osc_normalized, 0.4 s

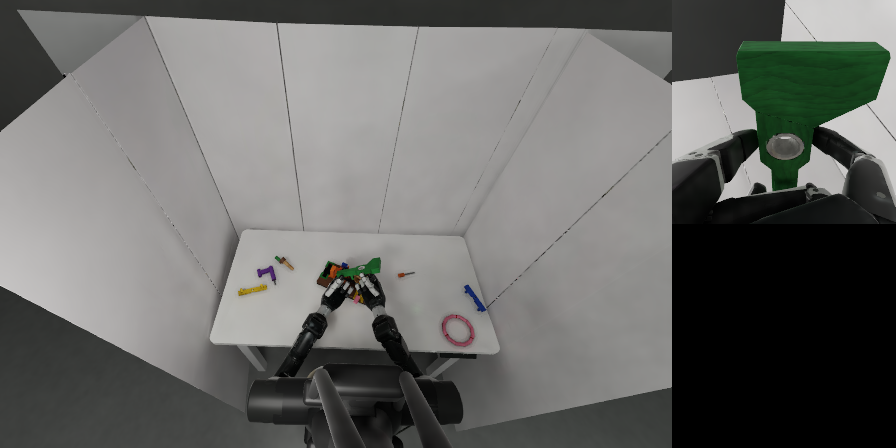R 439 -57 268, 46 56 69, 88 -20 -43, 37, tips -9 120 178, -7 180 178, -9 119 109, -35 125 113, -59 129 105. L 443 18 239, 33 -42 85, 88 -19 -43, 38, tips 8 119 182, 8 180 180, 12 121 112, 39 124 115, 64 129 106. Camera -107 55 1200, 64 -1 -77, 1 -100 1

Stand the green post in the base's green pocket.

[0.000, 0.000, 0.000, 0.000, 0.000, 0.000, 1.00, 0.000, 0.000, 0.000, 0.000, 0.000, 0.000, 0.000, 0.000, 0.000, 0.000, 0.000, 0.000, 0.000, 0.000, 0.000, 0.004, -0.028, 0.023, -0.004, -0.004, -0.001, 0.62, -0.006, 0.043, -0.010, -0.005, -0.045, -0.009, 0.000, 0.000, 0.000, 0.000, 0.000, 0.000, 0.000, 0.000, 0.000]
